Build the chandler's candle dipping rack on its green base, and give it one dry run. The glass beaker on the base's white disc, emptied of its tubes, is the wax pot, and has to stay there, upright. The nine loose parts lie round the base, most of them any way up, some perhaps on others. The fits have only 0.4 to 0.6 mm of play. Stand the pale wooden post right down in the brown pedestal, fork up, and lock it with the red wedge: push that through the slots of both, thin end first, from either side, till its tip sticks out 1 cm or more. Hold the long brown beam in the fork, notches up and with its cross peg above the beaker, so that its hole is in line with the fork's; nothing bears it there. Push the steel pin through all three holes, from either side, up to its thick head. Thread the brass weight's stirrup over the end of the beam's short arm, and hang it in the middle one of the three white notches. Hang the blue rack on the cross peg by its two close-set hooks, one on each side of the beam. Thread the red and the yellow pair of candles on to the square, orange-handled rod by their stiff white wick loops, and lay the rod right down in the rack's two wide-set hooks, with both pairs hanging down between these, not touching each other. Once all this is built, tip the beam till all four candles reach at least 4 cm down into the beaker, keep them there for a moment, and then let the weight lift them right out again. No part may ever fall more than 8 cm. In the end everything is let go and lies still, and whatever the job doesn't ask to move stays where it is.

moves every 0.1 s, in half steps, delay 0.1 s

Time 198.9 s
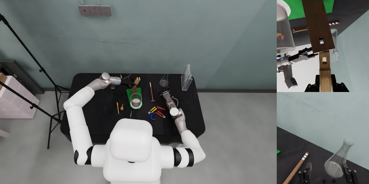C558 R558783440472512595590468531070e596758300 L502763437586546523484481597024e413704356

L503500496
L502500500494500499500
L502500504488500497500
L503502506484500498500
L503502508484500498500
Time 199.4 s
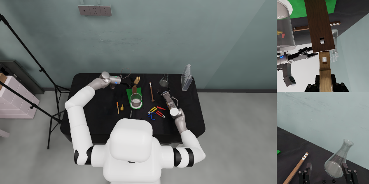C558 R558783440472512595590468531070e596758300 L501763438586547521484487598024e415705357

L501504508484500498500
L501504506485500496500
L498504502493500489500
L494504501500500484500
L492504499502500480500
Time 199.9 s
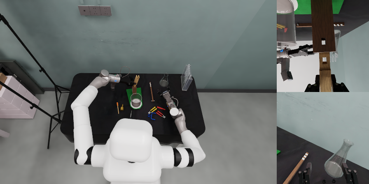C558 R558783440472512595590468531070e596758300 L501763440589544516484498599024e422710358

L490504499502500480500
L490504499502500480500
L492502499504500479500
L494504501503498488500
L498504500
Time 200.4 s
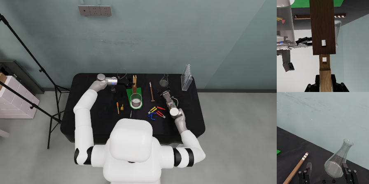C558 R558783440472512595590468531070e596758300 L498763439595527516484498599024e422718357

L500500500
L498500500
L498506500
L496510500
L498508500
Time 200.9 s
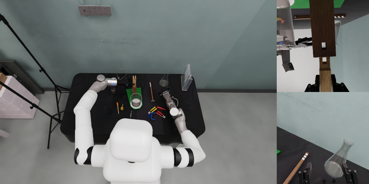C558 R558783440472512595590468531070e596758300 L498764439595526517483498599024e423719357

hold
hold
hold
L500508502498500500507
L500516500
L500520500
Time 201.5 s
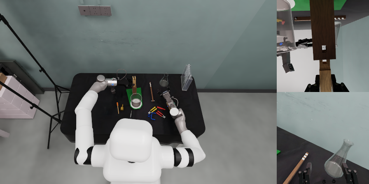C558 R558783440472512595590468531070e596758300 L498766439595527516483499599024e424720357

L500516500
L500512500
L502512500
L502514500
L502514500e536520500
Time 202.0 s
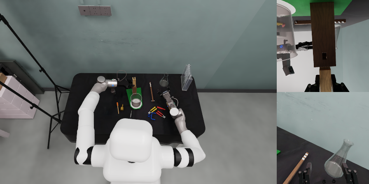C558 R558783440472512595590468531070e596758300 L498770439595527516483499599024e428723357

L502508500e536518500
L502506500e538516499
Le534514500
Le528510501
Le526508501
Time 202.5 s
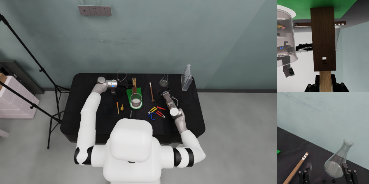C558 R558783440472512595590468531070e596758300 L498771439595526516483499599024e431725357

Le526508501
Le526508501
Le526508501
Le526508501
L500502500498502500514e526508501
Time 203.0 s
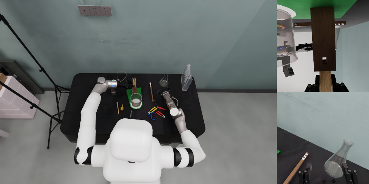C558 R558783440472512595590468531070e596758300 L498771439595526517483499599024e431725357

L500502500498500500512e528510499
L500500504500498498508
L498496500
hold
hold
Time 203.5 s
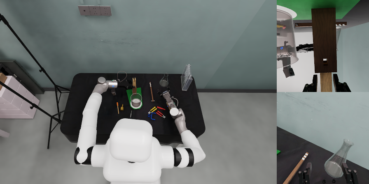C558 R558783440472512595590468531070e597758300 L498772439595526516483500599035e433726357

R499496494491496495460 L484494498
R501494488485494490460 L469492496e460486499
R502482482480490484467 L455488495e447482496
R499482476474488481486 L450488490
R501476474471488479495 L469490496
